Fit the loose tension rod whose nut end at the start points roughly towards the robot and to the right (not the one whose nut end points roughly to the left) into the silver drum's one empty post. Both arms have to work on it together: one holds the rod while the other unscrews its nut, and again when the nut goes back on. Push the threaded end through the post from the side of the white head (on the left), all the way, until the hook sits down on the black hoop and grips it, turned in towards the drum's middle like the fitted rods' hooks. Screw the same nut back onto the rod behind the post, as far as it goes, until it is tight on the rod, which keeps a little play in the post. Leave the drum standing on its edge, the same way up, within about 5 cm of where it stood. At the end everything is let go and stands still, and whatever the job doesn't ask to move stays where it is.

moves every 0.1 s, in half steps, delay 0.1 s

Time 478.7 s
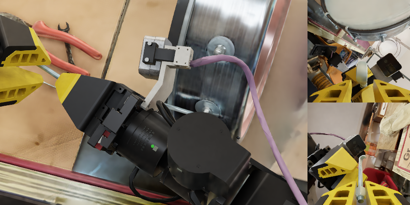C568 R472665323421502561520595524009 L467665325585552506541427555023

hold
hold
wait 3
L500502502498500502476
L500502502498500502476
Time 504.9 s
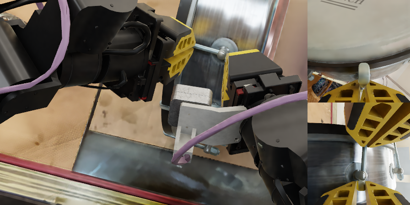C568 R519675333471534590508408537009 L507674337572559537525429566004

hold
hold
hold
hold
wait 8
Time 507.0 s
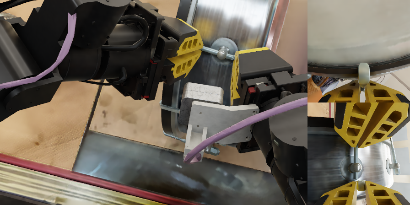C568 R521674333470533590509407537009 L509676337579554529524430567004

R499506496 L503500495500510490496
R499504496 L501500496501506496496
L498502498
L498504498
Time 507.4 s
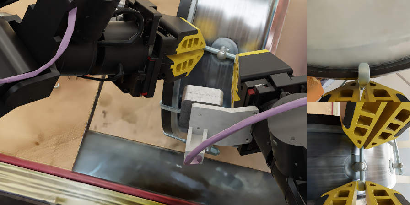C568 R521675333470534589507408538009 L510675337582551525523430567004

L498504498
L496504499
L496504499
L494502501
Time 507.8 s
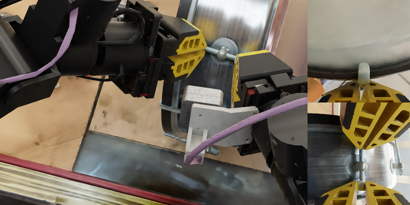C568 R521675333470535589507408538009 L510676336583551524523430567004

L494500501
L494500501
L496502501
L496500501
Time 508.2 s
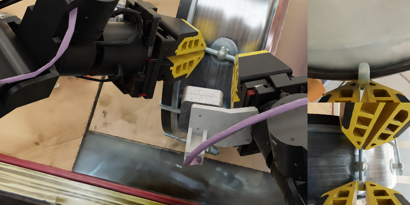C568 R521675333470535589507408538009 L510676337583550524524429566004

hold
hold
R498498498
R494500499
R492500500
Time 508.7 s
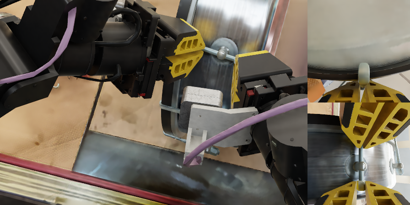C568 R521675332470534589507408538009 L510676337583550524524429566004

R493500504
R491500506
R490500508
R491500508
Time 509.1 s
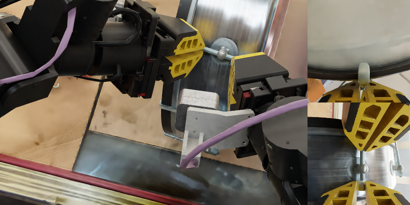C568 R520676332470535589505408538009 L510676337583550524524429566004

R495496507
R495494505
R495492505
R495492505
R495492505
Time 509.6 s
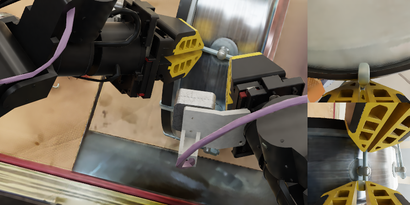C568 R520676332471536589505408538009 L509676337583550524524429566004

R495490503
R495488503503498505492
R496488501503498505492
R496488501
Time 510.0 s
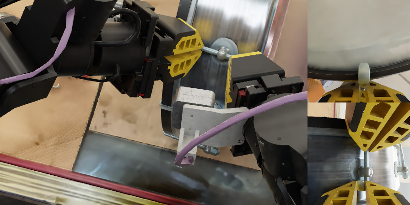C568 R520676333472536589506408539009 L509676337583551525523429566004

R496490501
R498490500
R498496500
hold
